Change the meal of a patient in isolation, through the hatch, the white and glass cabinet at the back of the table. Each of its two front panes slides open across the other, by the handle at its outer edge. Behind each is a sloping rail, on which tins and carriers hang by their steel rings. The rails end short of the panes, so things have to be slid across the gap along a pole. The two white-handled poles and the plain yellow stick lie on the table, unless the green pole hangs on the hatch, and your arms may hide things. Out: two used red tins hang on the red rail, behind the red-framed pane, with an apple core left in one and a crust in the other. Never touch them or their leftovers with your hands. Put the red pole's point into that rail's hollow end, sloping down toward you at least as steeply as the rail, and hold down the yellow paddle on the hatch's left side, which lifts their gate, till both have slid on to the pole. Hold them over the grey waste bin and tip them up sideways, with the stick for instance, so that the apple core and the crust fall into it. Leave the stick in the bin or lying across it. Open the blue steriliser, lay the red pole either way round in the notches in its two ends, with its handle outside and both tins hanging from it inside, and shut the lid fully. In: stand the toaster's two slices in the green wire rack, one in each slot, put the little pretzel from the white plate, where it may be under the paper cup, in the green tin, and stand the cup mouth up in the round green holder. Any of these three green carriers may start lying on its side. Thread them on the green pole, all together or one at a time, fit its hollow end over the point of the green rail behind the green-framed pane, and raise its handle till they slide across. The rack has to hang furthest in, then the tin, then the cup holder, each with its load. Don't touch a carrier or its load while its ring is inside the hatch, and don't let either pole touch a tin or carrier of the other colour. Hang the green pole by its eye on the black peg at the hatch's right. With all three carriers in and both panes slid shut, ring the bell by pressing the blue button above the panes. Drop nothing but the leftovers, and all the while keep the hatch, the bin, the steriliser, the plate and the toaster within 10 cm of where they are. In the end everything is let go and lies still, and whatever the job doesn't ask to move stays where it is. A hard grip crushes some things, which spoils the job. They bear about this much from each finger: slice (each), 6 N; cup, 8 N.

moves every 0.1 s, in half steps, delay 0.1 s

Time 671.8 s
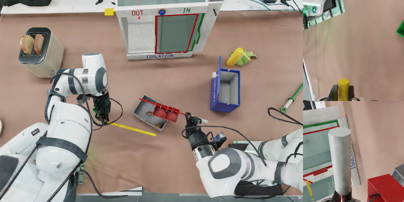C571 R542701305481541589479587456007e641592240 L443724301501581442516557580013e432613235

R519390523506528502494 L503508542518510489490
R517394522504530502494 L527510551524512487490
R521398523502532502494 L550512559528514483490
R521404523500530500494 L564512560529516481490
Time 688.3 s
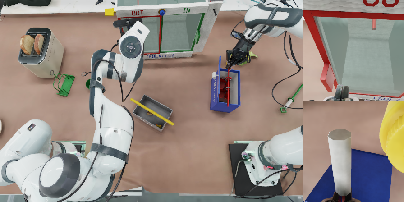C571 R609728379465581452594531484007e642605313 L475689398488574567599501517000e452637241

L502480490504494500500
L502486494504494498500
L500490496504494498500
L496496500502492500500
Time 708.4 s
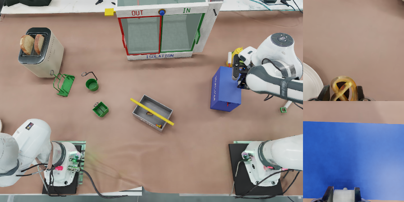C571 R616717350505600500517499599028e643589251 L292719317515598516595482526036e374590264

R490504490500496512490 L545470535490512496490
R492506490500496512490 L549470535488514494490
R492510490500496512490 L559468540486516494490
R492510490500496512490 L543474535488512496490
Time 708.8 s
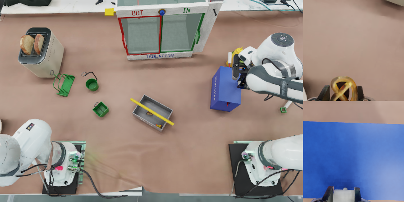C571 R616717350505600500517499599028e643589251 L303716322521597511595478520036e378590263

R492510490500496512490 L545474535488512496490
R492510490500496512490 L549474535486514496490
R492510490500496512490 L559472538484516496490
R492510490500496510490 L543476533488512498490
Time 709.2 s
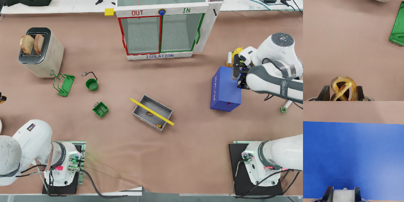C571 R616717350505600500517499599028e643589251 L312713326525597506596474514036e381590263

R492510490500496510522 L547478533486514498490
R492510490500496510522 L551478531486514498490
R492510490500496510522 L563478534482518498490
R492506490498496510515 L545482531486514500490
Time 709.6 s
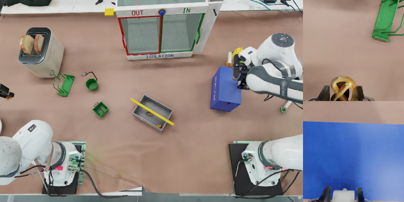C571 R616718350504600501516499599041e643589251 L324711331530595497595470507036e383590263

R492496494498496508500 L549482531484514502490
R494488500500498506500 L553484529484516502490
R496486502 L565484530482518502490
R496486502 L547484527486514502490
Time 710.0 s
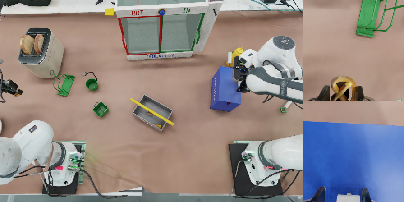C571 R616720349501600499515500599050e643589252 L335709334532594488595468501036e385590263

R498486502 L551486527484514504490e488500506
R498488500 L555486526484516504490
R500490498 L569488528482518504490
R500492494 L549490527486514504490
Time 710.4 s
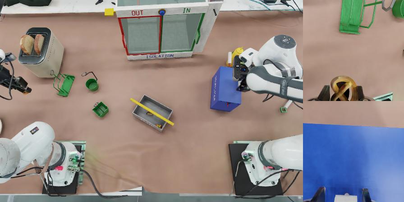C571 R615719350500600500515500599050e643589252 L346708336531593479594467495036e386590263

R500480494 L551492525484516506490
R500470492 L555494526482518506490
R500458494 L567496528480520505490
R500464496 L551498529484516506490
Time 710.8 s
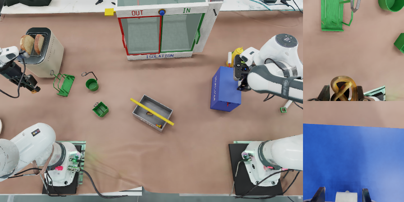C571 R615716349500600500515500599050e643590250 L357707337528591470594467489036e386590263

R500452496 L555502530482518508490
R500442496 L559504530480518507490
R498428496 L571506530478520507490
R498440498 L557506532482516508490
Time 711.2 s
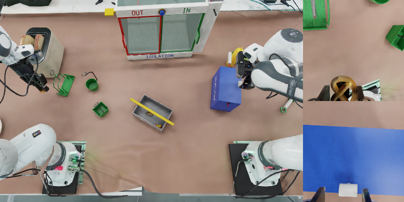C571 R615709349500600500515500599050e645591244 L368707337523589461594469483036e387590264

R498462498 L561508532482518508490
R500486498 L563510530482520510490
L575510528480522511490
R500506498 L559510530484518510490
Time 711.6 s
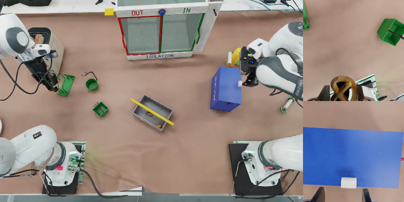C571 R615702349500600501515499599050e646592240 L379708337516586452593471477036e387590268

R500506500 L565514530484520510490
R500506500 L567518528484520512490
R500506500 L579520526482522513490
R500506502 L565518528486518512490
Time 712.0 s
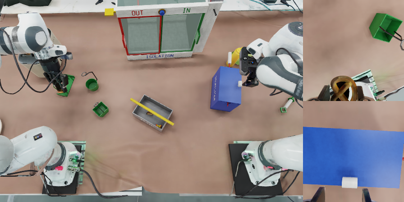C571 R615702349500600501515500599050e646592240 L390709336506583444592474470036e386591273

R500506502 L569522528486520514490
R500506502 L573526526486520516490
R500506502 L583530524484522518490
R500506502 L567526526488518514490
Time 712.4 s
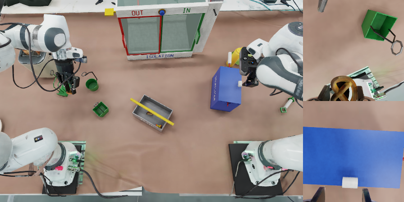C571 R615703349500600500515500599050e646592240 L400712335493579439590479462036e385592280

R500504502 L571532526488518514490
L573536524488520516490
R500500504 L583542522488522518490
R500498504 L593552521489524520490
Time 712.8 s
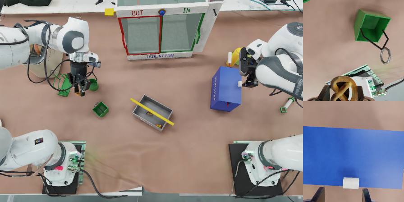C571 R615703348500600499515501599050e646592241 L409715334480574436588484454036e385595290

R500498506 L598560519489524522490
R500498506 L592564519489522522490
R500498506 L573556520492516516490
R500498504 L563554522494512514490e531570595
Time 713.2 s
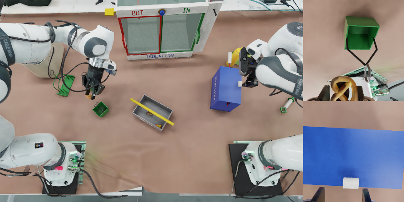C571 R615703348500600499515501599050e646592241 L421721332463568437582492444036e387601303

L551548523496510512490e532564579
L543544525498510512490
L539540525498508510490
L537538523500506510490
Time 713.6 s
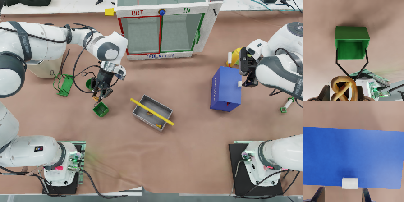C571 R615703349500600500515500599050e646592241 L427726332456564437579495439036e391608311

L531536523500506508490
L527534523500504508490
L527532521500504506490
L527532521500504506490
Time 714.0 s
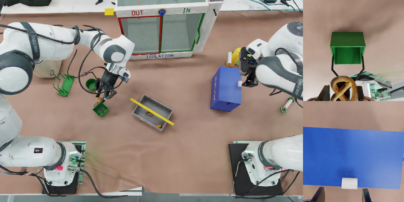C571 R615703349500600500515500599050e646592241 L430729332452562439577497436036e394611315

L527532521500504506490
L523530521500504506490
L519526521
L515524520
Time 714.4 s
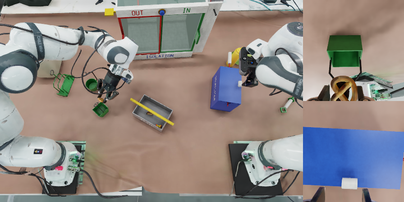C571 R615703349500600500515500599050e646592241 L432730332449561440576499435036e396613317

L511522520
L511522522
L511520522
L512520516
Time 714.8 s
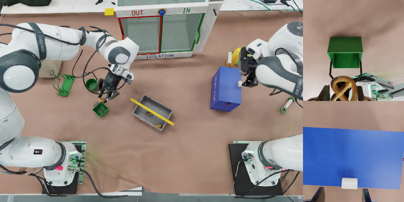C571 R615703349500600500515500599050e646592241 L433731332448561440575499434036e396614318

L512516510
L508510504
L502502502
L498496500
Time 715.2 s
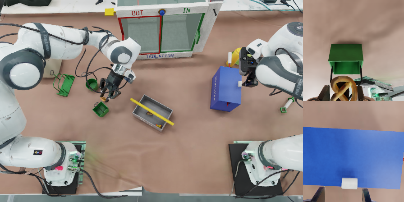C571 R615703349500600500515500599050e646592241 L434734334448560440576500435036e397617320

L496494500
L496492500
L496494498
L496494498
L496494498
L496494498
L496494498
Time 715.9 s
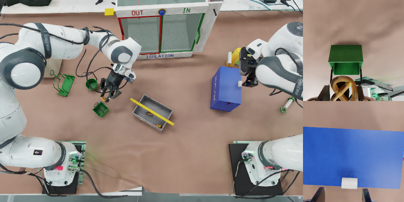C571 R615703349500600500515500599050e646592241 L434734335448560439576500435036e398618321

L496496496
L496500494
L496502494
L498502494
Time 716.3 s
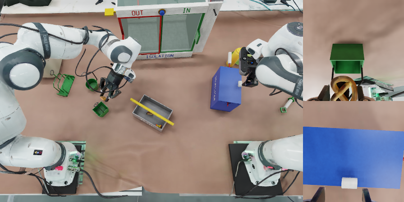C571 R615703349500600500515500599050e646592241 L434733335448561440576500435036e398617320

hold
hold
hold
hold
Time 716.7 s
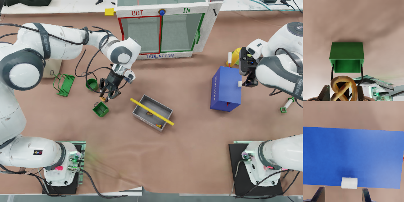C571 R615703349500600500515500599050e646592241 L434733334447560440575501434036e398617320

hold
hold
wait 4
R511506528506512496500 L490506486
R522512557514524494500 L479514471
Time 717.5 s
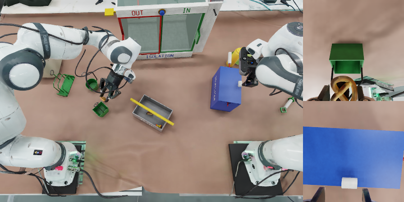C571 R615703349500600500516500599050e646592241 L434733334448561440575500434036e397617320

R522514559514524494500 L479512471498502500490
R528520571516530492500 L475514467
R532522581518534490500 L477512467
R526518567516528492500 L483508476
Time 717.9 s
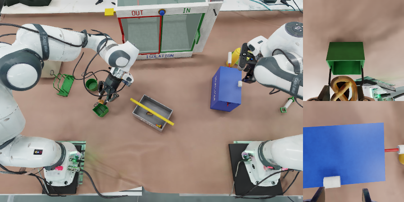C571 R618705357504600507528492596050e644591245 L431736330447560440575500434036e397616319

R522518569518530492500 L487508482
R520520575522534493500 L490508488
R514520580526540493500 L494512492
R508522580528542493500 L496518494
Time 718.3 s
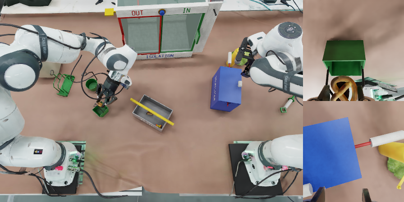C571 R621707367510598516543481588050e640589252 L428738328447560440575500434036e396615318

R496522576530542497500 L498522496
R486520572532542499500 L498528498
R474518565534540505500 L498532500
R464516559534540507500 L498538502
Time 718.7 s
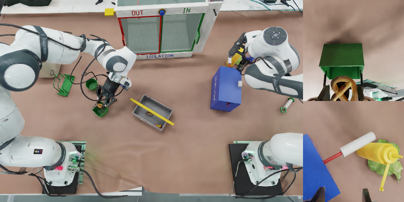C571 R620710378518594529560466572050e635589260 L428740326448561440575499434036e396615318

R453514551534538511500 L498532504
R445512544536536515500 L498528506
R435510536535534521500 L500522506
R431508530535532525500 L500518508
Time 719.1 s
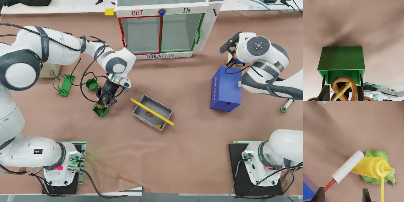C571 R612712384521588542575457551050e632589267 L428742326448561440575498434036e395615319

R427506524535530527485 L500516508
R423502520535526529485 L500516508
R418494514535524533486 L502514506
R416488510533520535500 L504512506
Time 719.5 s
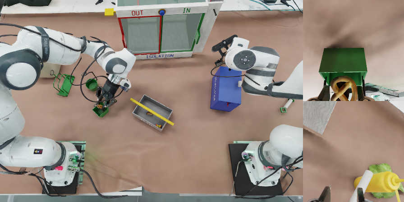C571 R600713387518581557586460530036e629590271 L427743326448561440574499433036e395616320

R416478506533518537500 L506508506
R416470502533514537500 L508502506
R422458500533512535500 L506498504
R428448498533510533500 L502494502
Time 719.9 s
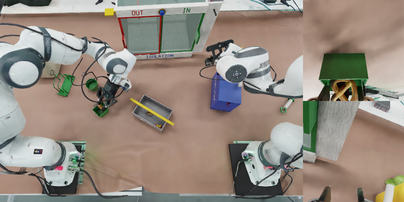C571 R585710388508571569595473516035e626591271 L428745327448560440575499434036e396618321

R454454497525506523500 L500494500
R464440497527506519500 L496494498
R468432495530504515500 L496494498
R468426491530504513500 L494494498
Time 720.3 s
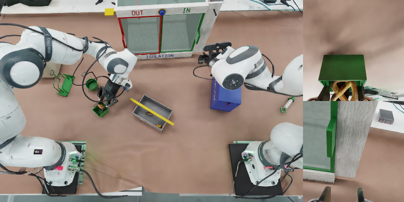C571 R574704389499563577599488510035e624591269 L429745327448560440575499434036e396618321

R482440492526504507500 L496496500
R492444492524504505500 L498496500
R498450494522504505500 L498496500
R502452496520504505500
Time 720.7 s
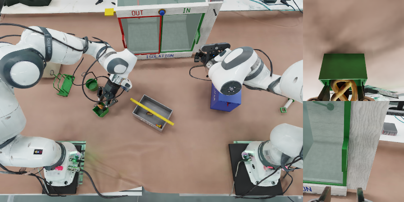C571 R568698388495556582599495509035e622591264 L428745327447560440575499434036e396618321

R502456498518504502500
R506460496516504500500
R506464496516504500500
R508468494514504498500
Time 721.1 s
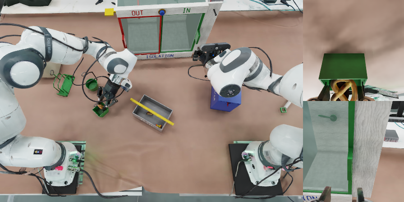C571 R565693388493551586600500508035e621592260 L428745327447560440575499434036e396618321

R510468494514502498500
R510468494514502498500
R512472496514502498500
R516476494512504498500
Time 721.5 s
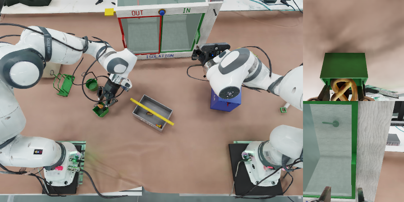C571 R563690388492548588600502508035e620592259 L428744327447560440575500434036e396618321

R518482494510504496500
R520484495508504494500
R522486495508502494500
R522486495506502494500
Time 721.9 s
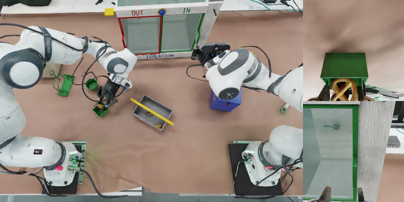C571 R562689388492546588600503508035e620592258 L428744327447560440575500434036e396618321

R522488495506502494500
R518490492506502494500
R512492492
R506492494
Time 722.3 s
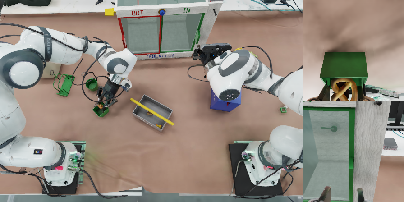C571 R565688388494544589600501507035e619592256 L428744327447560440575500434036e396618321

R500496496
hold
R496502500
R496506502
